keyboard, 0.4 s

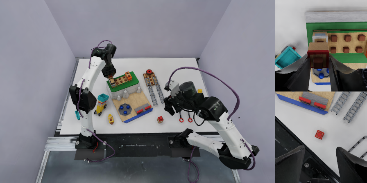R 180 669 318, -49 71 50, 71 0 70, 52. L -183 751 577, -16 92 35, 89 -2 45, 31. Camera 950, 1 86 51, 100 -1 0

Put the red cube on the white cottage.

L> f1 x13
